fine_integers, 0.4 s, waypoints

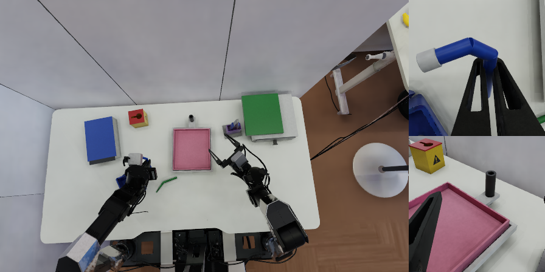R 420 -113 157, 76 65 0, 65 -76 -1, 84. L 369 175 107, 67 -9 -74, -6 -100 7, 8. Camera 286 -58 960, 20 0 -98, -5 -100 -1
41960,-11259,15653,-18146,-6609,-18083,8362,36934,17476,10700,28530,-544,10927,819

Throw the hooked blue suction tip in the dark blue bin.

41951,-11252,15645,-18149,-6616,-18068,8496,33218,21352,10255,29644,1064,9743,0
